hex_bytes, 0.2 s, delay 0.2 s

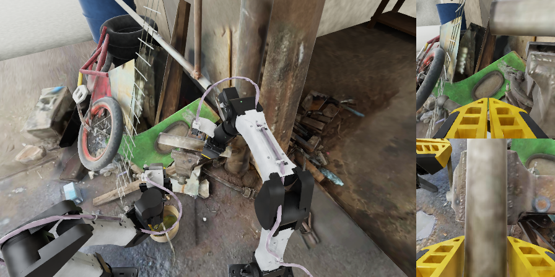R 3 579 433, -51 85 10, 22 2 98, 39. L -169 649 389, -8 7 99, 100 2 8, 0. Camera 1204, 1 77 63, 100 -1 0

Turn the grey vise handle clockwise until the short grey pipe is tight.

800800800800800800FFF6E98168207E8777808FFF
